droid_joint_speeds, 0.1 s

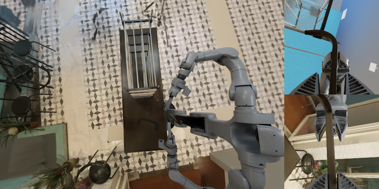R joints -123 -70 39 -118 4 48 40, 391 -131 643, 35 86 -38, 28 29 92, 13. L joints 74 62 39 -102 -148 59 -21, 360 -26 613, 12 -97 23, 26 26 93, 40. Camera 567 -132 1399, 0 -13 -99, -100 -2 0

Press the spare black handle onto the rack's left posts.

[0.00, 0.00, 0.00, 0.00, 0.00, 0.00, 0.00, 1.00, -0.17, -0.19, 0.14, -0.22, -0.18, -0.33, 0.42, 0.72]
